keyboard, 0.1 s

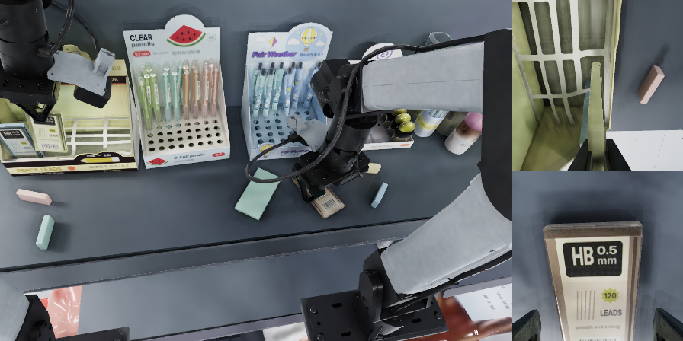R 165 539 347, -2 100 0, 84 2 54, 67. L -285 414 380, -21 98 -1, 15 2 -99, 9. Camera 554, 7 82 57, 100 -9 0

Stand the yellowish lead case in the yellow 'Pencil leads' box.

L> x9
